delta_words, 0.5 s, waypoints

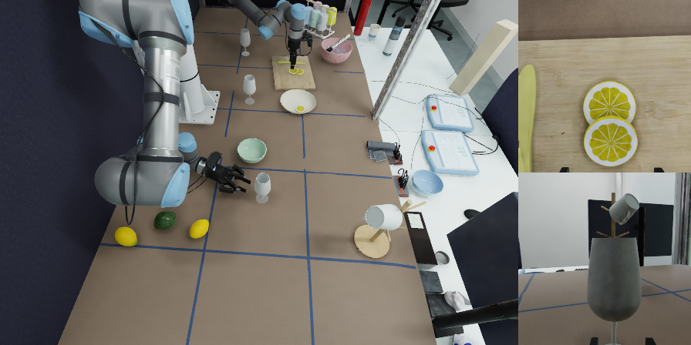R -46 943 591, 91 12 -40, -41 0 -91, 44. L 207 937 1456, 0 100 0, 0 0 -100, 75. Camera 1004, 1 82 57, 100 -1 0

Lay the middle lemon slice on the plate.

R right 0 open 1 L right 17 down 41 tipaway 0 close 1
